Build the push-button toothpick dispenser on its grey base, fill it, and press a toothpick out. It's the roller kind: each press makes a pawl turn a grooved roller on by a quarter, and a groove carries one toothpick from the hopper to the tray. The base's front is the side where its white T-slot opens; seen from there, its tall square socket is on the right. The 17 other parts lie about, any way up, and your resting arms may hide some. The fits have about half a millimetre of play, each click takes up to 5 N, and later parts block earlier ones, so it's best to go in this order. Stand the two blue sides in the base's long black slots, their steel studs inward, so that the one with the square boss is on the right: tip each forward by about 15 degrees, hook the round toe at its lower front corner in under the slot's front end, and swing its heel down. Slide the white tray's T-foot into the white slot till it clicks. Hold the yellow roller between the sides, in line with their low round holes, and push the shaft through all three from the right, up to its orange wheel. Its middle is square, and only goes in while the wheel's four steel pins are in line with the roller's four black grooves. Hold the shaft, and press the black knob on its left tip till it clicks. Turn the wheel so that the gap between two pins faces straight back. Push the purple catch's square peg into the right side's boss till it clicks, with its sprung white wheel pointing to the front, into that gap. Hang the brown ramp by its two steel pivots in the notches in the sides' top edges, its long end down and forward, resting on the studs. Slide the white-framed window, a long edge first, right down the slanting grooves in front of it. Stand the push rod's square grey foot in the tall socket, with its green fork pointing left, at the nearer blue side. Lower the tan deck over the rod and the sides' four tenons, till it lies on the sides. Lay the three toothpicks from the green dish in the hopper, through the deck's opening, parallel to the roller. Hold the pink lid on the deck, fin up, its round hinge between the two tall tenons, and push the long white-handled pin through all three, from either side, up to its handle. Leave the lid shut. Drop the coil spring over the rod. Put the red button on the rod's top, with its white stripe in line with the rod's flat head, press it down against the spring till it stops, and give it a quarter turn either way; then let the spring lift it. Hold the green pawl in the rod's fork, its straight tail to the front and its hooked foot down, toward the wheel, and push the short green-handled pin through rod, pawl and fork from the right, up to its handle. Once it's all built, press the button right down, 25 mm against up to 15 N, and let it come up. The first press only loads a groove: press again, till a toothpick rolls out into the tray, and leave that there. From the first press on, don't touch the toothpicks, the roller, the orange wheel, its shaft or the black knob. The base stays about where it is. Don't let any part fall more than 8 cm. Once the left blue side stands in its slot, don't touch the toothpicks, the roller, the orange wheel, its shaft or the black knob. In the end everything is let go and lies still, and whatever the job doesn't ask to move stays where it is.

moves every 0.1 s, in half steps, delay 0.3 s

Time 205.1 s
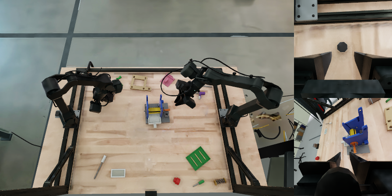C565 R544716340438568460497549587022 L422747356451587500502501600043

R431476509535498495500
R415468505540500499500
R407460498541502501500
R401450490543504504500
R400444480543504508500
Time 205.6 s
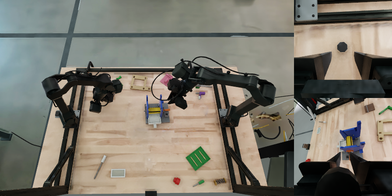C565 R532713342442577475496529596022 L422747356451587500502501600043

R404438466542504512500
R412438460537506515500
R421438455533508516500
R436444455527508516500
R451450455523506515500
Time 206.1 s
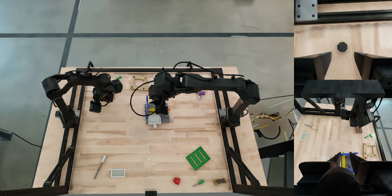C565 R510703338438578502497495600022 L422747356451587500502501600043

R466462465516506511500
R481478478509504507500
R494492492
R499500498
hold
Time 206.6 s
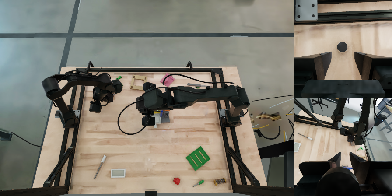C565 R494691327430567522503471596022 L422747356451587500502501600043

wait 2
R487508501502502501500
R456524500509508507500
R418546497515516513500
R393572494522522517500
R389594489525526522500
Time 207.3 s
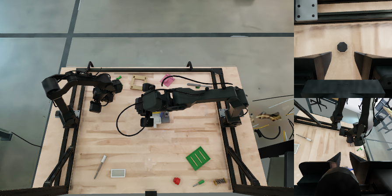C565 R491691327429565526505469595022 L422747356451587500502501600043

R401606482524528524500
R423612478523530523500
R446604478519528522500
R468586482515522519500
R484554489509514511500
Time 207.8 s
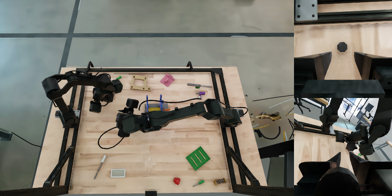C565 R467714324427546551529453583022 L422747356451587500502501600043

R495518496503506505500
hold
hold
hold
hold
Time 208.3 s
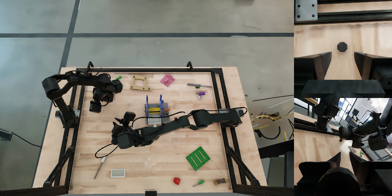C565 R462730321431532565545449573022 L422747356451587500502501600043

hold
L496506501
L491512502
L487516501
L488516499
L492510500
L494508500
L494508500
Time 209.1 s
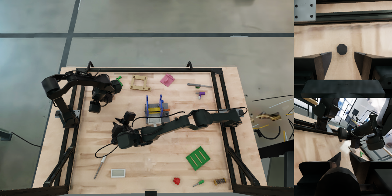C565 R462729322431532565545449573022 L420749356451587500502501600043

L494510500
L494508500
L496508499
L494508498
L496506501
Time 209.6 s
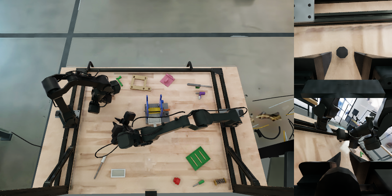C565 R462729322431532565545449573022 L418752356451587500502501600043

L498504501
hold
L498500499500500500460
L498500499500500500460
L500500500500500500469
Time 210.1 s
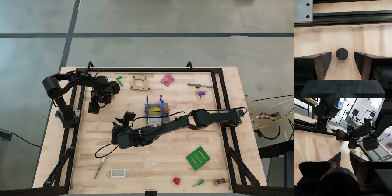C565 R462729322431532565545449573022 L418753356451587500502501600043

L500498500500500500478
L500500500500500500478
L500500500500500500478
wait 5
R510496495496496499500 L500496500
R520488495492494498500 L500490500
R525490493491492495500 L502486501
R525488493490494497500 L500488500
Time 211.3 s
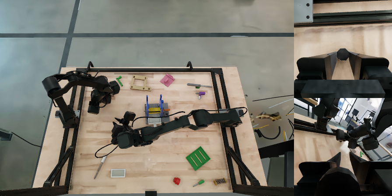C565 R462729321431533564544449574022 L417753356451587500502501600022

R527488493488494497500 L500488500
R524488495490494497500 L500488500
R524490495489494495500 L509486496504500495490
R526494497487494494500 L520484495508502488490
R527492499485494494500 L525484493506502485490
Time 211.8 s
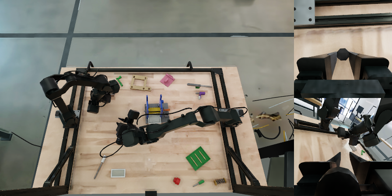C565 R467726320429539558540454579022 L417751356451587500502501600022

R527494499485494494500 L525484493506502485490
R523494500487496494500 L520486495506502487490
R523494500487496494500 L522488496506502485490
R525494501485496494500 L525492493504500485490
R527496499483498493500 L529494492505500483490
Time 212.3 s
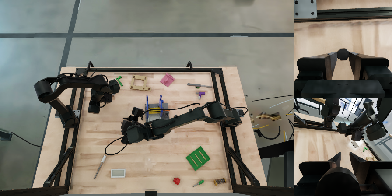C565 R474723319428549549534463587022 L422747355460591506504496600022

R527494499481498493500 L531494494507502481490
R518498501489498495500 L518496497505500489490
R516498501489498495500 L518496495503500488490
R520496502485500494500 L524496495502500484490
R527494501484500491500 L529496492503502482490
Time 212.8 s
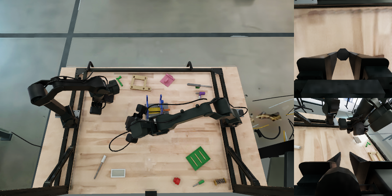C565 R480721319430559540530473592022 L429745354472595511504490599022

R527494501484500491500 L531496492504500480490
R516498501489500495500 L518496495503500488490
R516500501489500495500 L518498495501500488490
R520500502486502492500 L524496495502500484490
R525496501484502491500 L531496492504500480490
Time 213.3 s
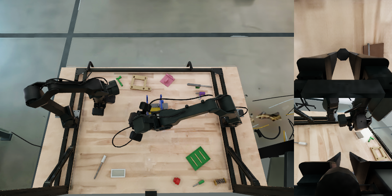C565 R486719319434568532529483594022 L435744352485598514503486599022

R524496503484502491500 L531496492504500480490
R515498500489500495500 L518498495501500488490
R515500500489502495500 L518498495501500488490
R518498501485504494500 L523498492500500485490
R523496500483504493500 L529496492501500482490
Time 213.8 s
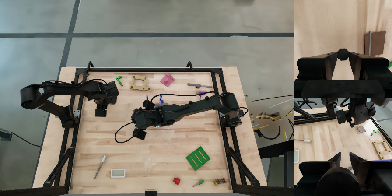C565 R491718319439575525529492595022 L441744351498599517501483599022

R522498502484504491500 L529496492499500481490
R515498500490502493500 L518498495499500487490
R514500502489502495500 L520498495499498487490
R516498501487504494500 L525498493501498484490
R521500500484504491500 L531498492501500482490
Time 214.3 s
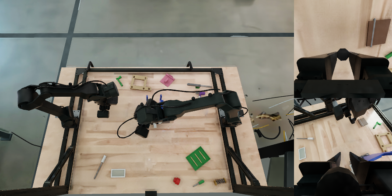C565 R495717319444581517533502595022 L447743349511598517499483598022

R521500500484504491500 L531498492499500481490
R512496501489504495500 L520498495499500487490
R512500501489504495500 L518498495499500487490
R516502502488506492500 L524498495500500485490
R521504500484506491500 L531498492499500481490
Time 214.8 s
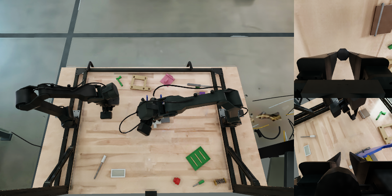C565 R499717319449586510536510593022 L453743348524595518496482598022

R518502501484506491500 L529498492499500481490
R512502501490504493500 L518498495499500487490
R510506501491504493500 L520498495498500487490
R511510499489506495500 L525498493498500485490
R515516500486508492500 L531496492497500480490
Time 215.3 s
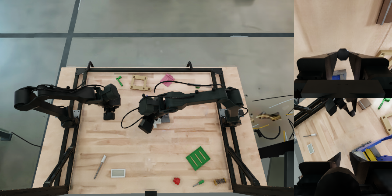C565 R504716319455589502542519589022 L460742347537591518494483598022

R516516501484508491500 L531496492497500482490
R510510501489504495500 L520498495499500487490
R504506499 L520500495499500487490
L525500493498502485490
L529498492497502482490
